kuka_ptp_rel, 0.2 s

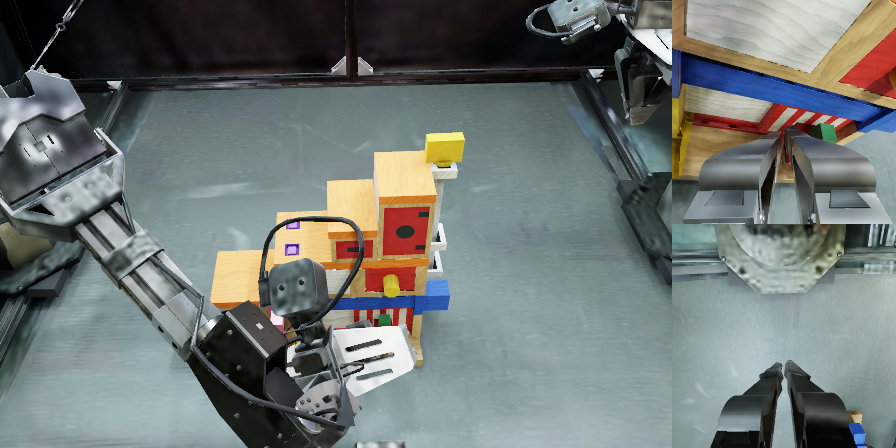R joints -1 -39 38 1 90 1, -2 -312 210, 0 0 -100, -100 2 0, 0. L joints -40 53 -27 53 95 -153, -176 -4 44, 83 -26 -50, -3 -90 43, 0. Camera -562 8 586, 72 3 -70, 1 -100 -3

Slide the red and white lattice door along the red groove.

L: PTP_REL {A1 -0.97, A2 -1.22, A3 0.33, A4 -1.13, A5 0.85, A6 0.82}
